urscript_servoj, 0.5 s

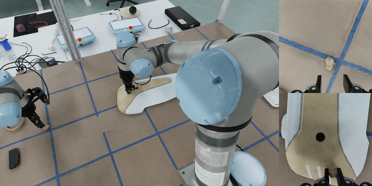R joints 95 -71 105 -125 -89 95, 553 -189 101, 0 0 -100, -100 0 0, 17. L joints -88 -112 -108 -50 89 70, 566 264 68, 0 -2 -100, -92 -38 1, 40. Camera -3 1 828, 56 -26 -79, -41 -91 0
servoj([1.6549, -1.2457, 1.8311, -2.1748, -1.5610, 1.6501]) # right
rq_move(207) # right
servoj([-1.5350, -1.9470, -1.8806, -0.8769, 1.5613, 1.2172]) # left
rq_move(141) # left

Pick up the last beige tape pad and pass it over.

servoj([1.6553, -1.2345, 1.8399, -2.1965, -1.5645, 1.6506]) # right
rq_move(255) # right
servoj([-1.5348, -1.9669, -1.8937, -0.8415, 1.5736, 1.2058]) # left
rq_move(142) # left
